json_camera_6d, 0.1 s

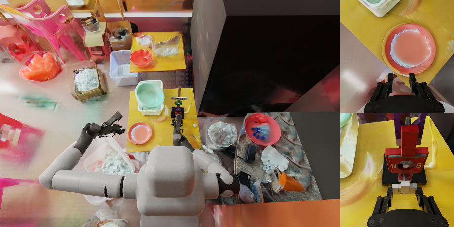R 58 51 1492, 5 -53 84, 100 7 -2, 43. L -342 107 1303, 41 1 91, 71 62 -32, 30. Camera 1414, 0 -46 -89
{"right": {"position": [0.058, 0.051, 1.492], "rotation": [0.050, -0.843, -0.536, 0.997, 0.069, -0.015], "gripper": 0.043}, "left": {"position": [-0.342, 0.107, 1.303], "rotation": [0.575, -0.781, -0.244, 0.710, 0.625, -0.324], "gripper": 0.030}}

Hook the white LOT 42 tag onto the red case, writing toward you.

{"right": {"position": [0.059, 0.047, 1.493], "rotation": [0.040, -0.839, -0.543, 0.998, 0.061, -0.020], "gripper": 0.032}, "left": {"position": [-0.342, 0.107, 1.303], "rotation": [0.575, -0.781, -0.244, 0.710, 0.625, -0.325], "gripper": 0.030}}
